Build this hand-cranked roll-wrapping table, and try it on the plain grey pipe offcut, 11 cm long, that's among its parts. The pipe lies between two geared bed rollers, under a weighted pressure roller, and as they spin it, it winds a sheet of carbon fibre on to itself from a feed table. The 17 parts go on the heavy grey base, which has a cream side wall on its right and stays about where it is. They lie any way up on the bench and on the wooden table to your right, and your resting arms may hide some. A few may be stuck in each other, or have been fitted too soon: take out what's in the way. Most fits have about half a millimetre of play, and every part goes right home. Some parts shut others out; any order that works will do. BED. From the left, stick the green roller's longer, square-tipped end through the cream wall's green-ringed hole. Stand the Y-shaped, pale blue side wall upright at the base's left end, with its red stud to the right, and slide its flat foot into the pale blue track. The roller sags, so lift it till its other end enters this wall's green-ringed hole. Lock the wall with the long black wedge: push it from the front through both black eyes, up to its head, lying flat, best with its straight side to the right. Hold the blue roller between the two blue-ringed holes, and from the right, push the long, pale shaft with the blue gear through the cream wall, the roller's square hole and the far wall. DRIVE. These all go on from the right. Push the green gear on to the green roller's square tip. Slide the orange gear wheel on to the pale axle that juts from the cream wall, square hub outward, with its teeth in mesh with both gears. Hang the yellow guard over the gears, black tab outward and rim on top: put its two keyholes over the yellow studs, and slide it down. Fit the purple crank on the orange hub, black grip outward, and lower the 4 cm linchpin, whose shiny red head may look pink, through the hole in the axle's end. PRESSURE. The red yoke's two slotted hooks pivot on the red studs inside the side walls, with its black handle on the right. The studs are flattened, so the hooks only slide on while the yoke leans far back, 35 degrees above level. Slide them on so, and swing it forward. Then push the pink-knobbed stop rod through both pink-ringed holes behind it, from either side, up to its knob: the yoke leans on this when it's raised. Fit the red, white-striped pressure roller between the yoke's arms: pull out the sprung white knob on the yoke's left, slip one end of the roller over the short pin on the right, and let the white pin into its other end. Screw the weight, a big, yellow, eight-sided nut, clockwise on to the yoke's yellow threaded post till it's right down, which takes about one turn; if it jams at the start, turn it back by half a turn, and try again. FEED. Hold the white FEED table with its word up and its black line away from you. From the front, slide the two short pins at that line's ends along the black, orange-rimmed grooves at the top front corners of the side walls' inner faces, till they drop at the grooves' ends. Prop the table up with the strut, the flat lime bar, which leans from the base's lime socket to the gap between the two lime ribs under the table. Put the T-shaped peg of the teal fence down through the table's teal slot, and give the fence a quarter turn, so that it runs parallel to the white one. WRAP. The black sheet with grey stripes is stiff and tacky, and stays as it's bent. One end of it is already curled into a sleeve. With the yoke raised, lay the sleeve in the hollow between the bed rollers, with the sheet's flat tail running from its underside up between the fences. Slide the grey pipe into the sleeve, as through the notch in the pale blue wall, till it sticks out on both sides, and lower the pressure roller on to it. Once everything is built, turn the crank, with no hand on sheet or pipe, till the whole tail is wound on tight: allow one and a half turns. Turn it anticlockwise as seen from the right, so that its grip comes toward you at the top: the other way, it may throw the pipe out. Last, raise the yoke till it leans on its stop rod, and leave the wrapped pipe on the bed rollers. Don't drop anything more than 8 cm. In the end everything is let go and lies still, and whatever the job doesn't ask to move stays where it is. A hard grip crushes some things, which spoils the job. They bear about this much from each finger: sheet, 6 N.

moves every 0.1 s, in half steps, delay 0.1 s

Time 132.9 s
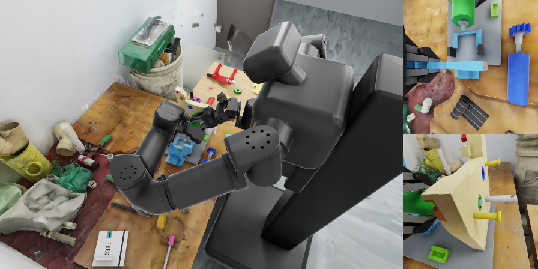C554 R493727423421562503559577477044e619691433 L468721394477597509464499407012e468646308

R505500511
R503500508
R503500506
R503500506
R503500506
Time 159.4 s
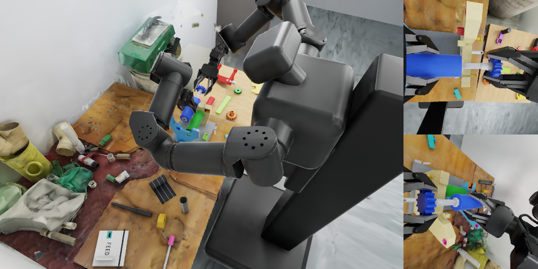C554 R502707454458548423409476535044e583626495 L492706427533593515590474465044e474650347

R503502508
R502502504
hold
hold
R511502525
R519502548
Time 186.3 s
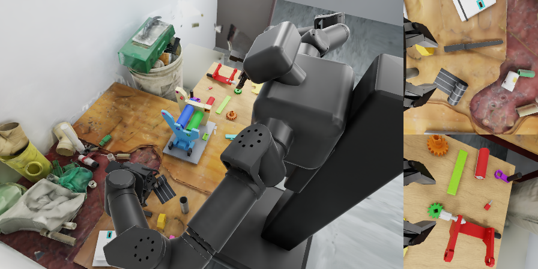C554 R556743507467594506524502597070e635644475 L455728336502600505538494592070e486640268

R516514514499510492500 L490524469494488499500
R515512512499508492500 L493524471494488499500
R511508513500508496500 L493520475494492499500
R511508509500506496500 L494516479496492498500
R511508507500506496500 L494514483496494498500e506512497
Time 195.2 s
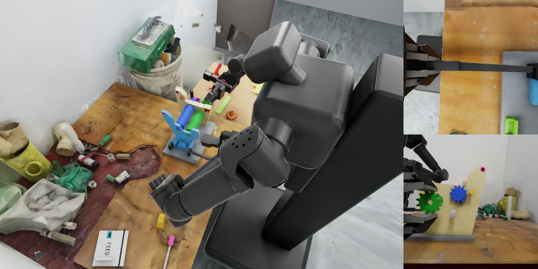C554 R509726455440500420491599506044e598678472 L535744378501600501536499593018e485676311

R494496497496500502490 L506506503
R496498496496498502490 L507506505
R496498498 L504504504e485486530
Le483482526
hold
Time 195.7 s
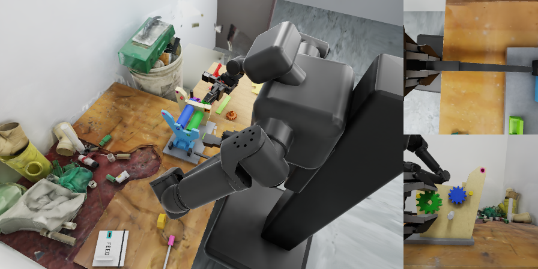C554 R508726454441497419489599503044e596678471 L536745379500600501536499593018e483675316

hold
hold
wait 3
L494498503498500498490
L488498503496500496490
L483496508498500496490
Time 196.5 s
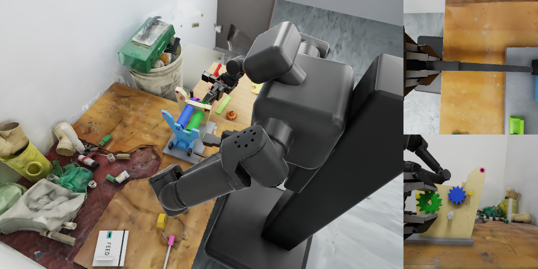C554 R508726454441497419489599504044e596678471 L536745379502600499537500593018e481672318

L483498506498498498490e476470521
L482498504498498498490e475466529
L483496506
L484500504
L492502503
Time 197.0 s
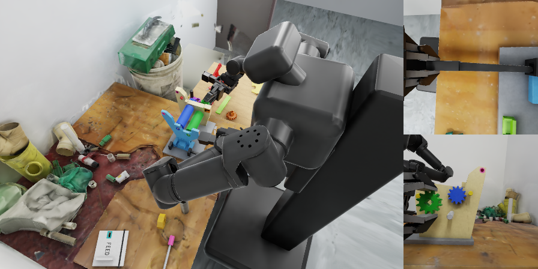C554 R508726454441497419489599504044e596678471 L533744380504600498537501593018e478667321

L494502501e493490511
L494500501e493490511
L492500499
L494502501
hold
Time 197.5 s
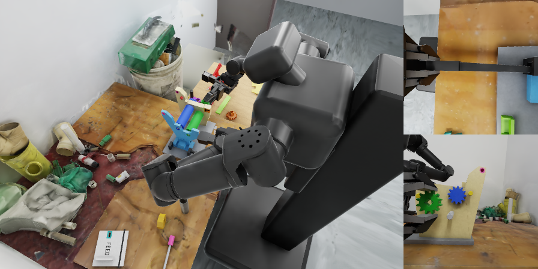C554 R508726454441497419489599504044e596678471 L532744380504600498537501593018e477666322

hold
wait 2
L485500506
L475500509
L469500512
L475498511500500502490e486474518
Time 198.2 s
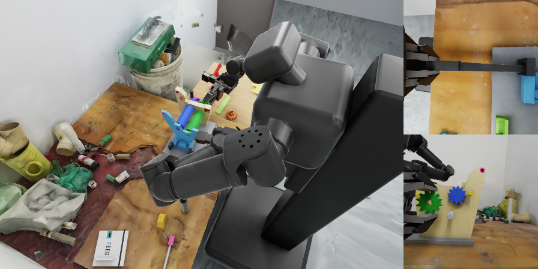C554 R508726454441497419489599504044e596678471 L529744381504600497536501593018e475664321

L479498508e484472522
L483498506
L487500508
L489500507
L492498505
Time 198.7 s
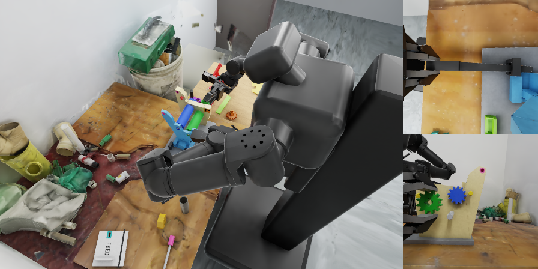C554 R508726454441497419489599504044e596678471 L525745383503600497536501593018e473660323

L491498505e492482515
L489500505e490480517
L492500503
hold
hold
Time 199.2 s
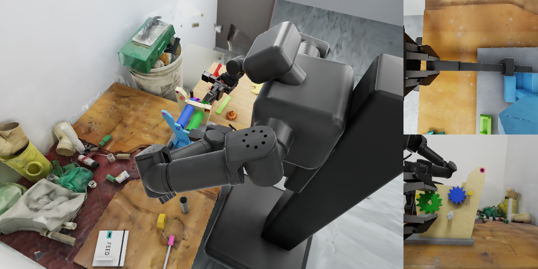C554 R508726454441497419489599504044e596678471 L523744383503600498536501593018e472657325

hold
L481498510
L462498516
L464498516
L469498513
L473498511
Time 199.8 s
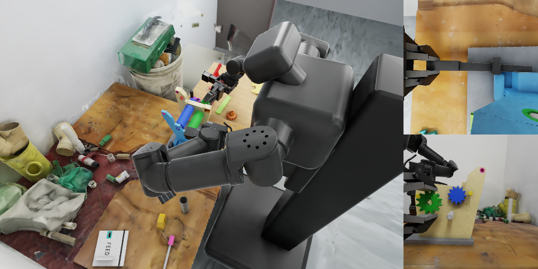C554 R508726454441497419489599504044e596678471 L518744386504600497537501593018e471655324

L469498513
L475500511
L485500506
L489498505
L489498505
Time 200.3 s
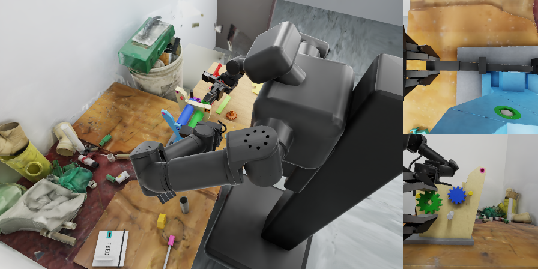C554 R508726454441497419489599504044e596678471 L513744388503600497537501593018e470653324

L485500506
L487500506
L490498503
L490498503
L489498505
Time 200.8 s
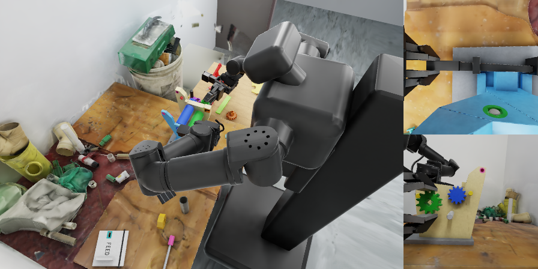C554 R508726454441497419489599504044e596678471 L511744389503600497537501593018e470652324

L491500505
L496500502
hold
hold
L490498503
L483498508
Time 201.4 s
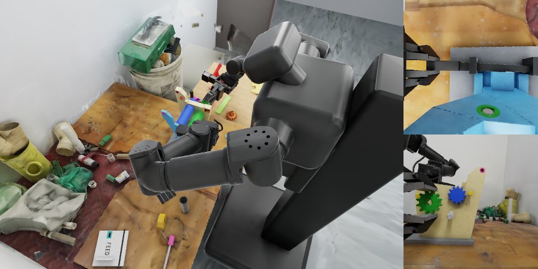C554 R508726454441497419489599504044e596678471 L509744389504600497537501593018e469652324

L483498508
L487498506
L487498506
L487500506
L489500505
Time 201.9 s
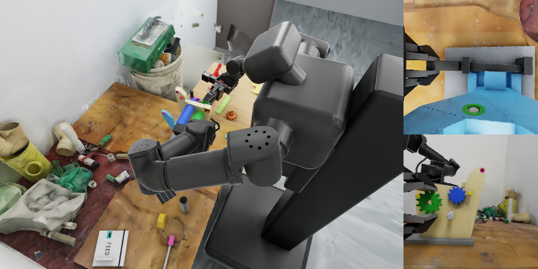C554 R508726454441497419489599504044e596678471 L506744390503600497537501593018e469651324

L489498505
L489498505
L489498505
L489500505
L489500505
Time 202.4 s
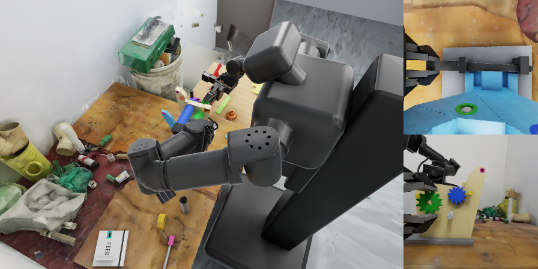C554 R508726454441497419489599504044e596678471 L505744391504600497537501593018e469650324

L489498505
L489498505
L489498505
L489498505
L491498505
L491498505
L489498505
L489498505
L491498505
L491498505
L489498505
L489498505500498504514
L491498505500498504512
L492498505500498502510
hold
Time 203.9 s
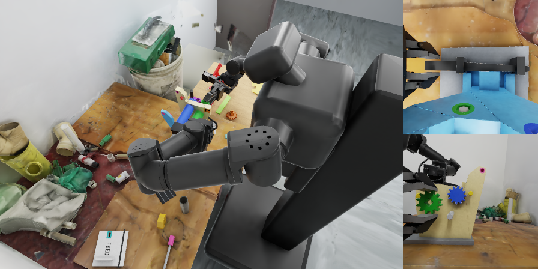C554 R508726454441497419489599504044e596678471 L504744391503600497537502593028e469650324

hold
L496500502
L496500502
L496500502
L496500502
L496500502
L496500502
L496500502
L496500502
L496500502
L496500502
L496500502
L496500502
L496500502
L496500502
L496500502
R495500491 L496500502
R492498481 L496500502
R491498477500500502490 L496500502
R496498480 L496500502
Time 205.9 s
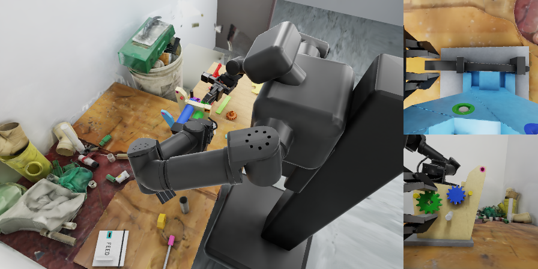C554 R506726452441497419489599504044e596679471 L504744391503600497537502593029e469650324

R497498488 L496500502
R497500490 L496500502
R497500490 L496500502
R497500488 L496500502
R497500488 L496500502
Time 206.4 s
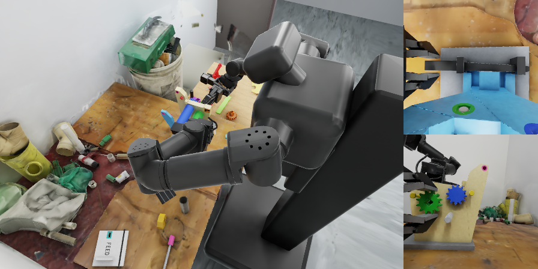C554 R505725450441497419489599505044e597680470 L504744391503600497537502593029e469650324

R497500488 L496500502
R497500488 L496500502
R497500488 L496500502
R497500490 L496500502
R497500490 L496500502
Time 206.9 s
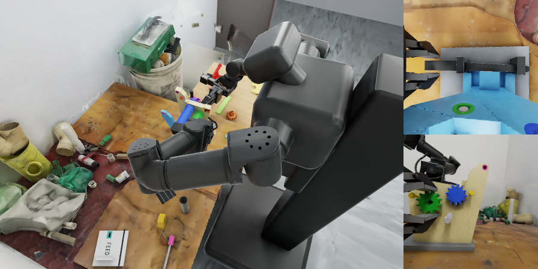C554 R505725449440497420489599505044e597680469 L504744391503600497537502593029e469650324

R497500490 L496500502
R497500490 L496500502
R497500490 L496500502
R497500490 L496500502
R497500490 L496500502
R497500490 L496500502
R497500490 L496500502
R497500490 L496500502
R497500490 L496500502
R497500490 L496500502
R499498494500496500490 L496500502
R500496498500494500490 L496500502
R498498500 L496500502
R496502502 L496500502
R498504502 L496500502
R498504500 L496500502
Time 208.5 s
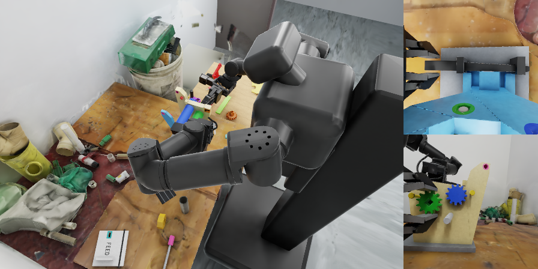C554 R505725449443497418489599504044e595680470 L504744391503600497537502593029e469650324

R502504498 L496500502
R504504498 L496500502
R504502498 L496500502
R504500498 L496500502
R504496498 L496500502
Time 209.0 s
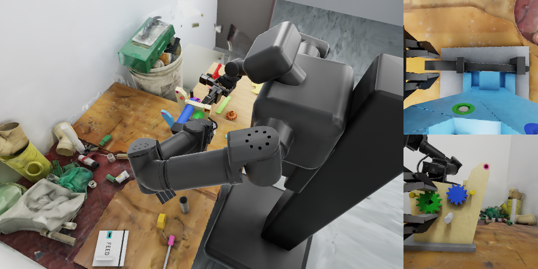C554 R506725449443497418488599504044e596680470 L504744391503600497537502593029e469650324

R502496498 L496500502
R498496500 L496500502
R496496500 L496500502
R494500501 L496500502
R494504501 L496500502
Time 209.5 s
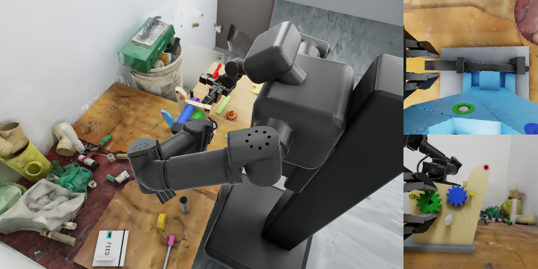C554 R505725449443498418489599505044e596680470 L504744391503600497537502593029e469650324

R496504500 L496500502
R498506498 L496500502
R499504494 L496500502
R499500488 L496500502
R499500488 L496500502
